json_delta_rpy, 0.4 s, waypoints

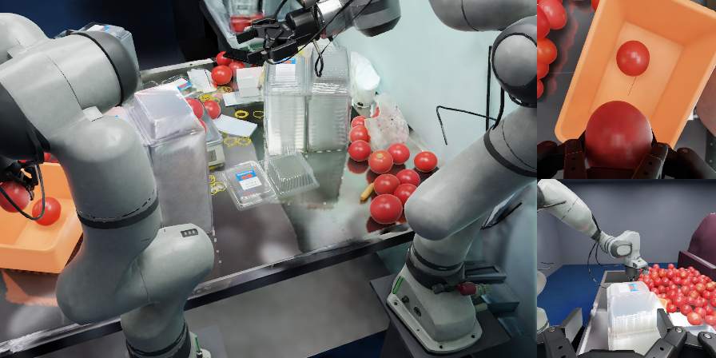R 403 9 494, 0 98 -21, 100 0 -1, 88. L 429 563 191, 0 -1 -100, -8 -100 1, 64. Camera -538 251 1007, 70 -22 -68, -31 -95 0

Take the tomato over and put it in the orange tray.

{"right": {"position": {"x": 0.1, "y": 0.0, "z": 0.0}}, "left": {"position": {"x": 0.8, "y": -0.2, "z": -96.6}, "rotation": {"roll": 0.6, "pitch": 0.3, "yaw": -0.6}, "grip": 0.27}}
